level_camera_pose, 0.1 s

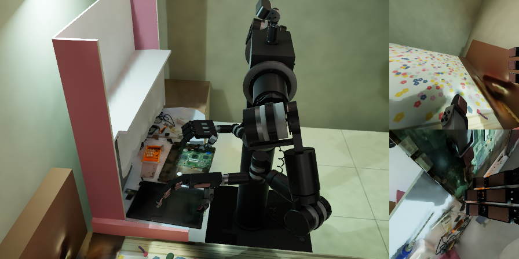R -25 1321 1757, -43 48 -76, -90 -18 40, 31, tips -23 90 165, -25 141 168, -40 141 126, -37 161 101. L -8 1139 1069, -53 84 6, 64 36 68, 122, tips -34 -91 164, 70 -223 214, 66 -250 188, 62 -267 155. Camera 1361, 0 56 83, 100 0 0
R494830689457548424410482540031t500500500i500500500m500500500r500500500 L498785517447584506564536568122t500500500i500500500m500500500r500500500

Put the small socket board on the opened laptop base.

R492831687458549424409483539030t499500499i500501500 Li499500500
